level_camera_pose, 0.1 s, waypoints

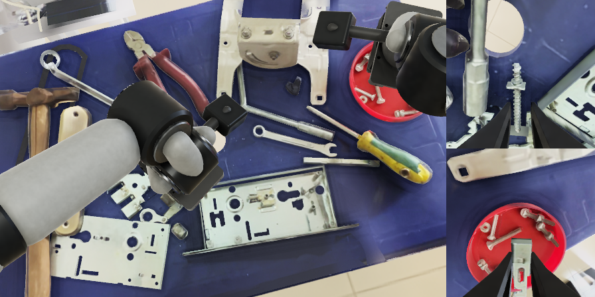R 187 611 286, 1 98 21, 26 -20 94, 17. L -92 657 138, 0 100 -1, 74 0 -68, 19. Camera 674, -6 96 27, 100 6 0
R547653322501598521526480594017 L477664284500600499574500432019

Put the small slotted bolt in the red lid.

R547657321501598520525480595000 L477665285500600500573500431019
